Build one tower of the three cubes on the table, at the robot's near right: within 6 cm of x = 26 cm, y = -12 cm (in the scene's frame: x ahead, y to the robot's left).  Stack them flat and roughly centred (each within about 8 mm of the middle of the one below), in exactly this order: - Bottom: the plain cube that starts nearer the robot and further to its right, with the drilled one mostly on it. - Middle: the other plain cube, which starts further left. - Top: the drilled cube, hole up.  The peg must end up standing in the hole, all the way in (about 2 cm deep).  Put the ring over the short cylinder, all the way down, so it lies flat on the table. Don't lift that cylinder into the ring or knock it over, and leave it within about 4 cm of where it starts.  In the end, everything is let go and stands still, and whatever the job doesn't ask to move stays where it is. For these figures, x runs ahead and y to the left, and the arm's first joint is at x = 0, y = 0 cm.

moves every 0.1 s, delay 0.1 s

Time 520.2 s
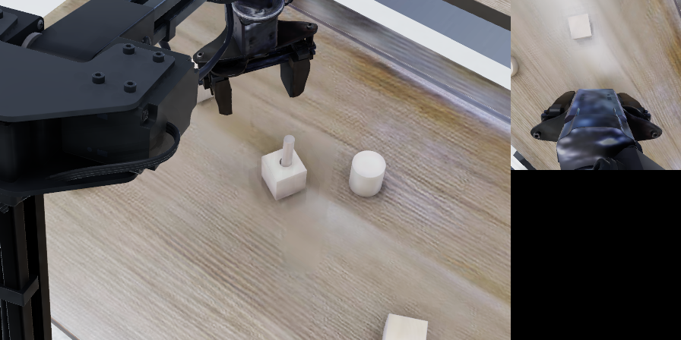C553 R499627360501600501406501465050

R469516541499489499500
R473520536499493499500
R483521522499497499500
R493520511
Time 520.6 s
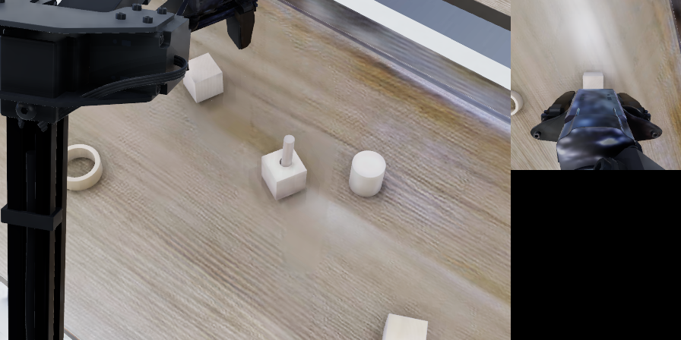C553 R488634377500600500413500451050

R499510504
R501502502
R501498503
R501498502
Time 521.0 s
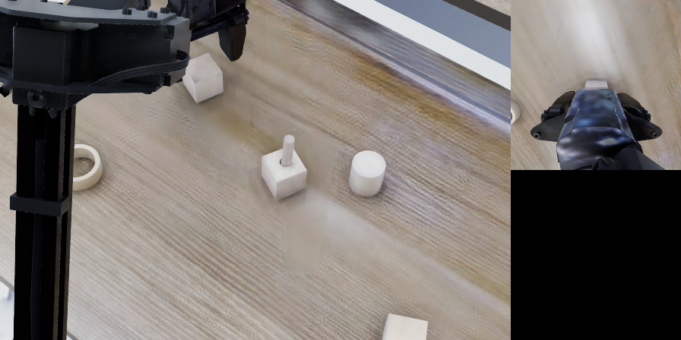C553 R488637377500600498412499452050

R501498502
R501499502
R501498502
R501498502
R501499502
R501499502
R501498502
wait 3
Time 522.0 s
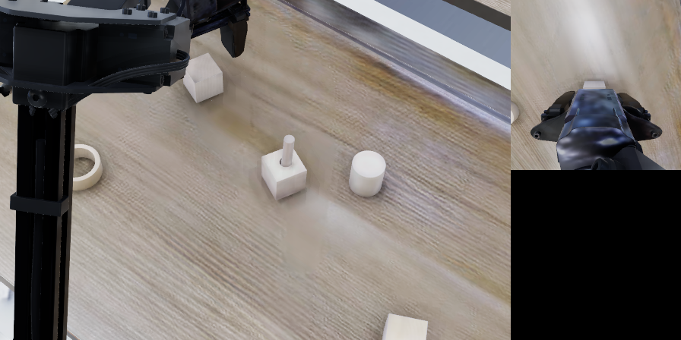C553 R488637378501600499412500452050

hold
R497509497500498501500
R495518495499496502500
R495519495499497502500
R497519495
R498513496
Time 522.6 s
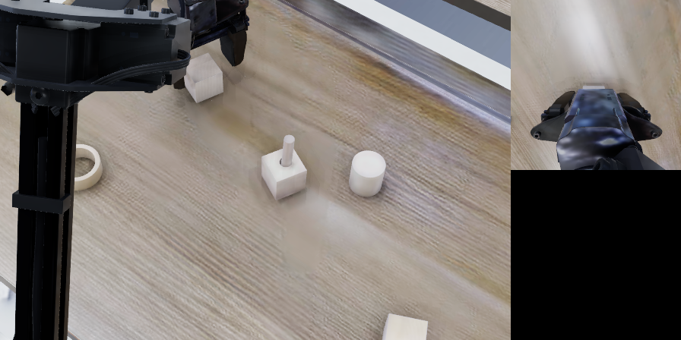C553 R488641378501600501413502450050

R498510497
R498507497499499501460
R498504497499499501460
R499502497499499501464
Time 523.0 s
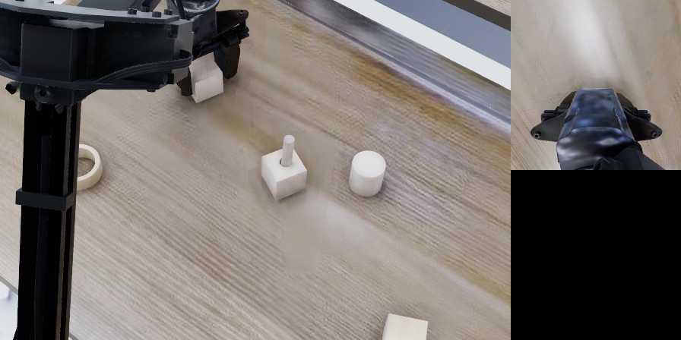C553 R488644378501600501413502450029

R499503497499499501471
R499503497499499501471
R498502498499499501471
R501488499500501501490
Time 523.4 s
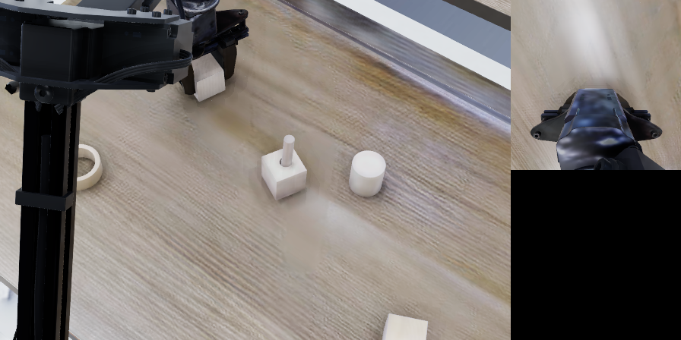C553 R488644378501600501414502450029

R504474500501501500490
R511467489500505500490
R517462478499509501490
R522463469499511501490
R529470460499513501490
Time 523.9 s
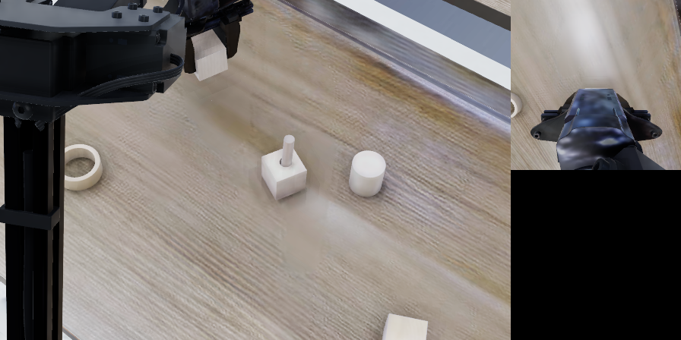C553 R491631372501600501410502455029

R531476457501515501490
R531480456501517500490
R532486454500518501490
R532490454501519501490
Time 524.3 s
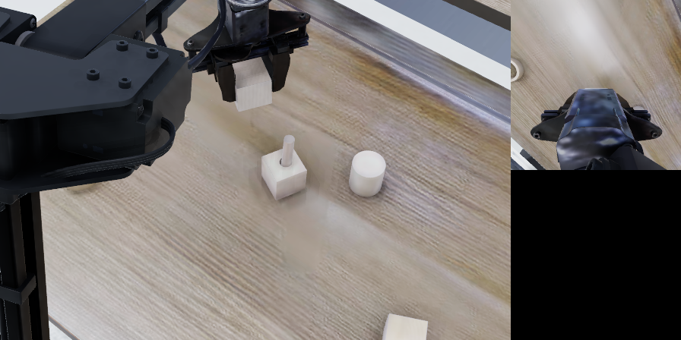C553 R502623354501600500403501475029

R533494452501520500490
R533496452501520500490
R533499452500518501490
R533502451500517501490
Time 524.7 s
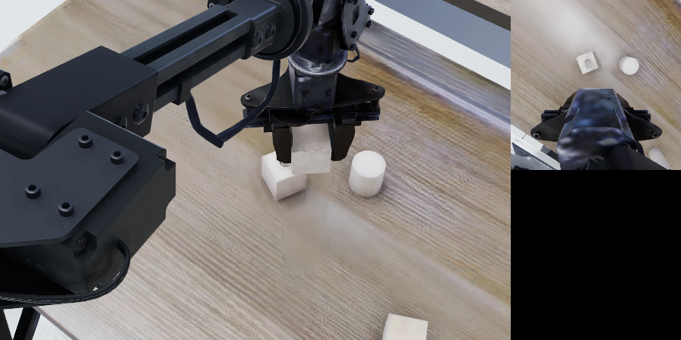C553 R514622336501600500400501501029

R532506451500515500490
R532509452500514500490
R527518456500511501490
R523526460499508502490
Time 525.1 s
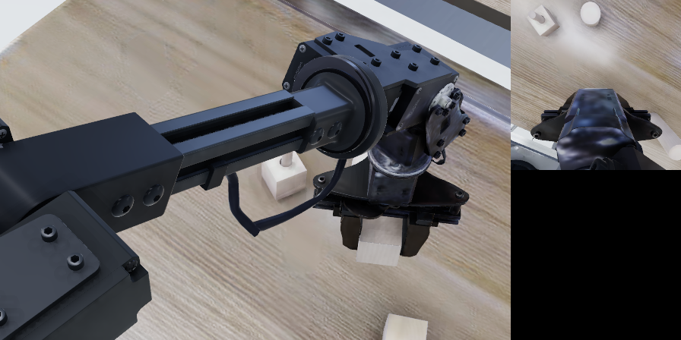C553 R526626318502600500402502518029

R513526474499505502490
R504523486499503502490
R499514494
R498506496
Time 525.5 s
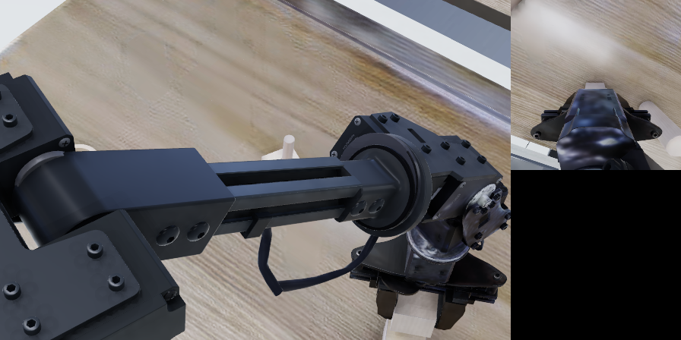C553 R529633312502600499402502522029

R498502497
R499502497
R498502497
R499501497
R499501497
R498502497
R499501497
R499502497
R498502497
R499501497
R499502497
R498505494501501502490
R498508492501501503490
R498509493500502503490
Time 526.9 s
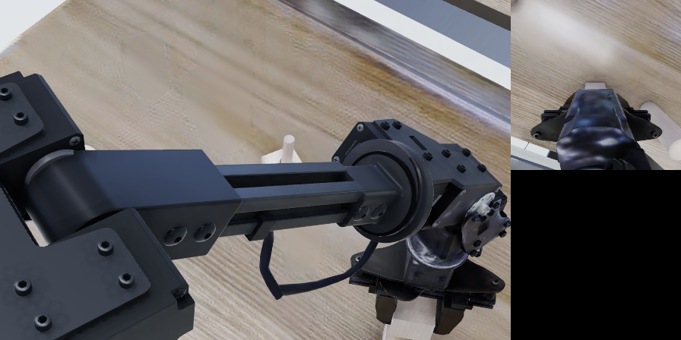C553 R529634311501600500402501521029

R498509495
R497508496
R498506497
R498504498501501501515
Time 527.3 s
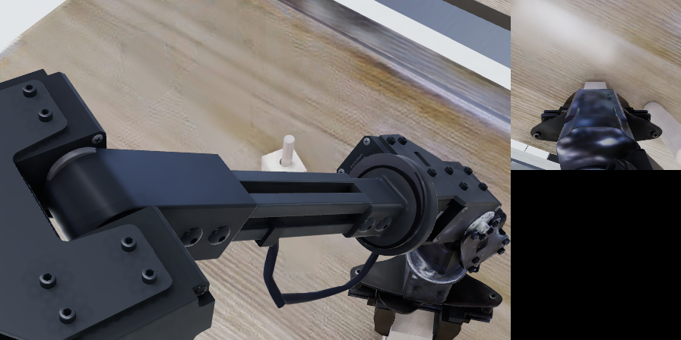C553 R529637310500600499402500522029

R498503497501501501515
R498503497500501502512
R498502497
R498501497
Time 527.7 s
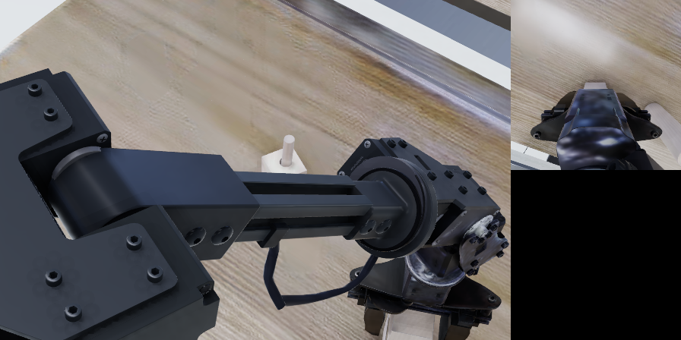C553 R529637311500600500402500522042

R498501497
R498501497
R500488498501501500508
R503475499501501499508
R498468505499500498500
R495466511498498498500
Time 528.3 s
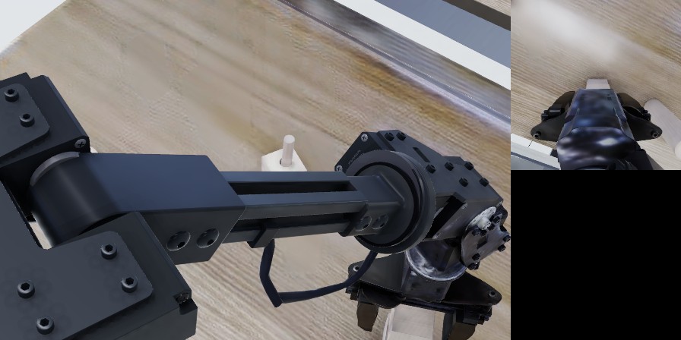C553 R529631310500600500403500524050

R485474523492491499500
R476483534487485499500
R472491540483480499500
R473496539481479498500
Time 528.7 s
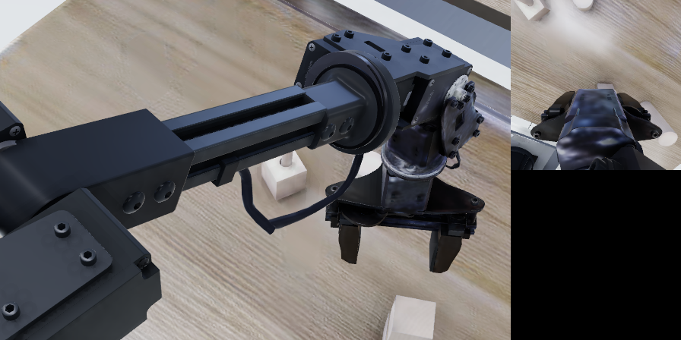C553 R523622322504599484400505506050

R475501538481478498500
R475503536480478498500
R474509537480478498500
R473514538480478499500
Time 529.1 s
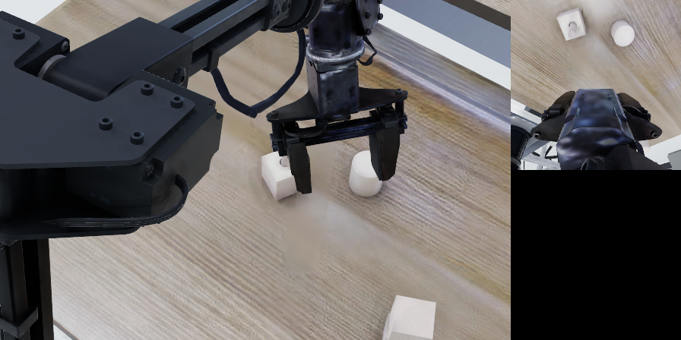C553 R515622337516590460403506476050

R475524533483482499500
R479531529488487499500
R487530514492493500500
R494525503496498500500
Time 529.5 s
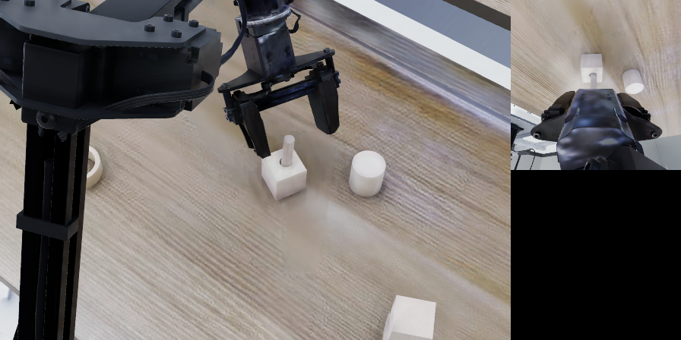C553 R508631348525583450409502459050

R499513499
R500505498
R500501499
hold
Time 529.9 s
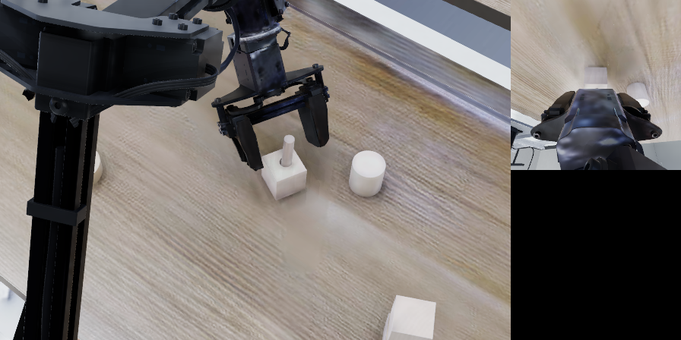C553 R507635349525581447410500457050

hold
R500508498
R500516497
R500517498
R500516497
R500513497
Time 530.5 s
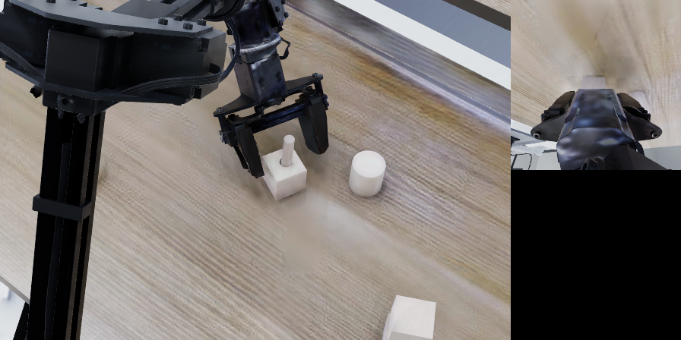C553 R508640350526582449410502457050

R500510497
R500506497499500500460
R500503497499499500460
R500501498499500500464
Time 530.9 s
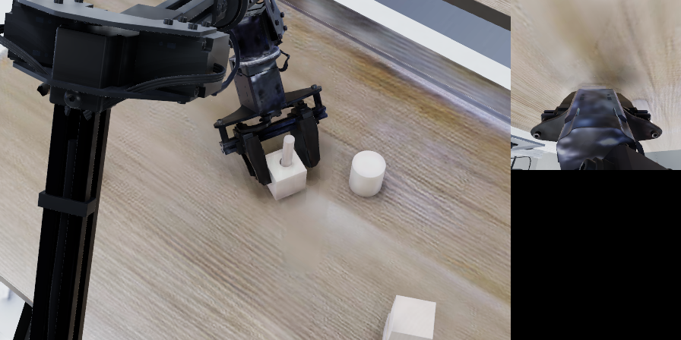C553 R508642349526582448410501457032

R500501498499500500471
R500501498500500500471
R500501498500500500471
R502489496499500501490
R506478494499501502490
R510471485500507501490
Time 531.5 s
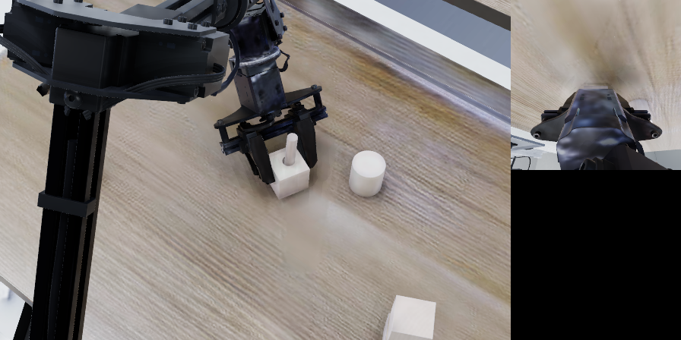C553 R508640349526582449410502456029

R511466476500512501490
R519470464500520501490
R524475458500525501490
R527480454499527501490
